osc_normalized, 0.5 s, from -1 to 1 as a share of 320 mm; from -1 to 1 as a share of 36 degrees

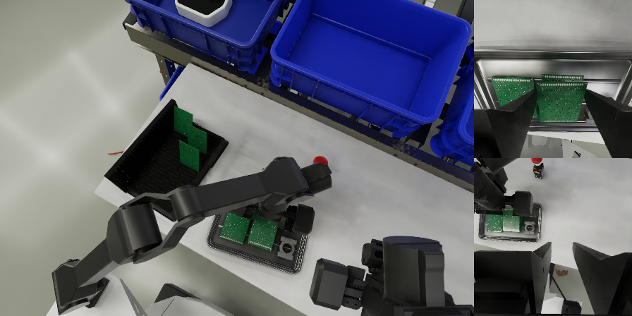R 239 -192 231, 35 6 -94, 18 -98 1, 27. L 307 -12 35, -11 -1 -99, 14 -99 -1, 57. Camera 142 -1 770, 35 15 -92, 42 -91 1

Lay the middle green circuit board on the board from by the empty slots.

[0.000, 0.000, 0.000, 0.000, 0.000, 0.000, 0.35, -0.001, -0.001, -0.016, 0.006, -0.003, 0.002, -0.67]
